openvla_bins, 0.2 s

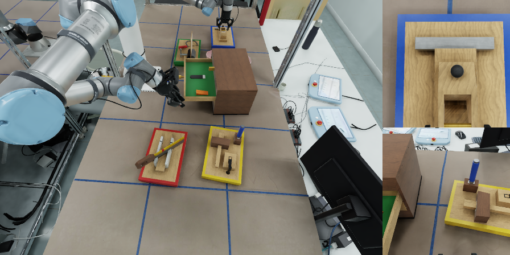R -45 -125 977, 61 45 66, 1 82 -57, 37. L 276 -838 1682, -1 50 87, 100 4 -1, 66. Camera 1006, 1 -57 -82

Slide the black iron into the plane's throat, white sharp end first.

128 128 128 128 128 128 106 128 125 123 128 128 128 191
